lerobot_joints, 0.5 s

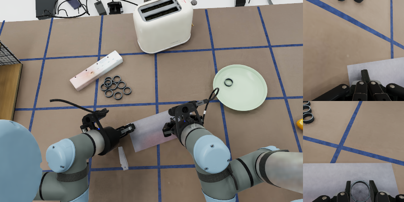R joints 109 -65 138 -202 -92 1, 468 -72 37, 59 18 -79, 29 -96 0, 31. L joints -94 -123 -144 33 62 -29, 455 90 16, 52 -48 -71, 10 -79 61, 0. Camera 181 -21 813, 42 4 -90, -3 -100 -6
{"right_j1.pos": 109.3, "right_j2.pos": -65.0, "right_j3.pos": 137.7, "right_j4.pos": -202.4, "right_j5.pos": -91.7, "right_j6.pos": 0.5, "right_grip.pos": 36, "left_j1.pos": -94.2, "left_j2.pos": -122.7, "left_j3.pos": -143.9, "left_j4.pos": 33.2, "left_j5.pos": 61.9, "left_j6.pos": -29.1, "left_grip.pos": 0}

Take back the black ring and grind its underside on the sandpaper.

{"right_j1.pos": 109.3, "right_j2.pos": -65.0, "right_j3.pos": 137.7, "right_j4.pos": -202.3, "right_j5.pos": -91.7, "right_j6.pos": 0.5, "right_grip.pos": 1, "left_j1.pos": -96.3, "left_j2.pos": -105.7, "left_j3.pos": -143.7, "left_j4.pos": 6.8, "left_j5.pos": 67.8, "left_j6.pos": -27.6, "left_grip.pos": 30}
